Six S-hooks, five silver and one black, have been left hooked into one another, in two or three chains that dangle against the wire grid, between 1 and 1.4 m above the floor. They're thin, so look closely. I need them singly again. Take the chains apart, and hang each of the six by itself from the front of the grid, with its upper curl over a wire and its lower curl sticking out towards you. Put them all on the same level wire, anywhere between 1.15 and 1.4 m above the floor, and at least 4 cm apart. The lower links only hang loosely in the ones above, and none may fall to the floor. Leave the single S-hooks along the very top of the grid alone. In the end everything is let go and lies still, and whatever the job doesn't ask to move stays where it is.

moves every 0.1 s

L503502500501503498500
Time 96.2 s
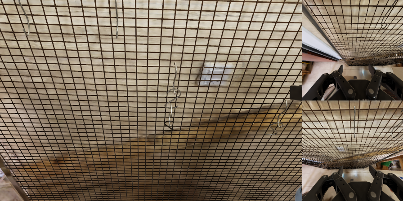C564 R595679342499586550600501501088 L415684337500588547600500502088

L507505501502506497500
L519514501503510495500
L530522502505513493500
L547535503507515492500
L560546504509516491500
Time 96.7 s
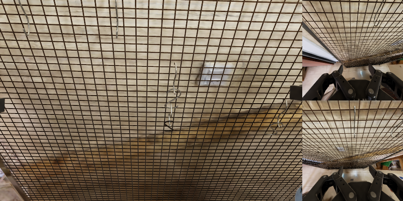C564 R595679342499586550600501501088 L422689337509586550599494491088

L575557505511516490500
L585565506512516490500
L593570506513515490500
L597573506514515490500
L599574506515514490500
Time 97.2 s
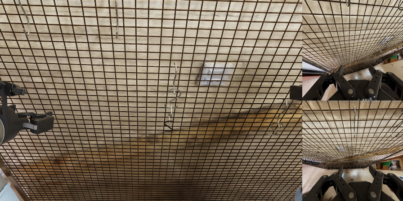C564 R595679342499586550600501501088 L447709341526577558596487474088

L600574505516514490500
L597571504517514491500
L593569503517513491500
L585562501517512491500
L579557500517512492500
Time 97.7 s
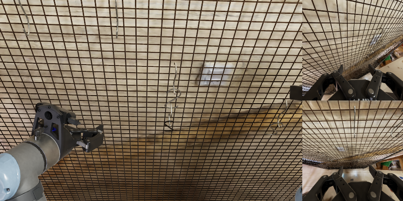C564 R595679342499586550600501501088 L474729344540564566590485459088

L572551499517511492500
L568548498517511492500
L565546498518511492500
L563545498520512492500
L561543498523513492500
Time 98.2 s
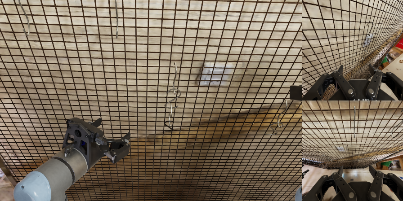C564 R595679342499586550600501501088 L490742346550551570585487449088

L560543497526515491500
L554538496530516491500
L547533495533517490500
L537527494529515492500
L528521492523512494500
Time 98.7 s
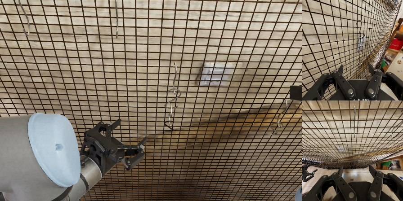C564 R595679342499586550600501501088 L502749348561531573578494437088

L520517490517509496500
L512511491510506497500
L507507494505503498500
L503503497503501499500
L501502499
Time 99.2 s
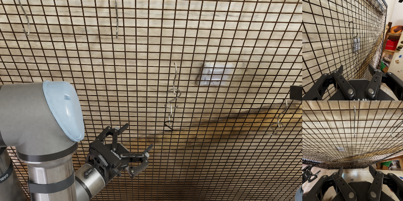C564 R595679342499586550600501501088 L506752346566521572574500432088

hold
hold
hold
hold
hold
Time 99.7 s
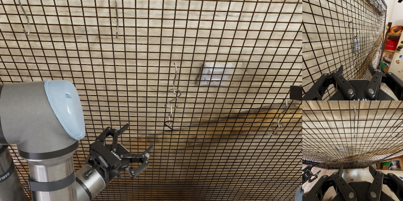C564 R595679342499586550600501501088 L506752346566520572574500432088

hold
R497502501503498503500 L501502500497501498460
R495505501506496506500 L502504500494501497460
R486515503510493509500 L508516503489502494460
R478523505513490512500 L513527507485502491490
